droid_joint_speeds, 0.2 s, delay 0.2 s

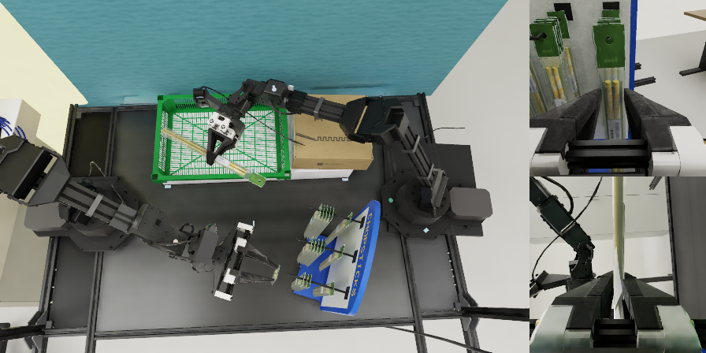R joints -22 40 -26 83 85 -11, 74 119 232, -85 51 -13, 10 -8 -99, 3. L joints -25 1 34 -12 -35 11, -197 -13 281, -33 -94 -2, -94 33 -1, 21. Camera -251 1 1032, 33 -1 -95, -4 -100 0

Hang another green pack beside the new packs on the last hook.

[0.00, 0.00, 0.00, 0.00, 0.00, 0.00, 1.00, 0.00, 0.00, -0.01, -0.01, 0.01, 0.01, 1.00]
